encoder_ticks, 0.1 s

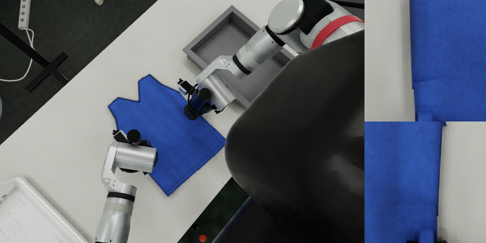R joints -70 -46 98 -85 -49 37 -2, 315 -145 23, 15 13 -98, -10 -98 -15, 12. L joints -50 33 -55 -81 36 71 40, 343 131 47, 13 0 -99, -10 -100 -2, 12. Camera 176 81 922, 16 -17 -97, -73 -68 0
1250,1527,3163,1081,1489,2470,2027,12,1479,2429,1419,1121,2458,2853,2501,12

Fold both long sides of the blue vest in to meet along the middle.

1282,1469,3157,1070,1479,2344,1991,0,1431,2384,1404,1072,2423,2976,2436,0
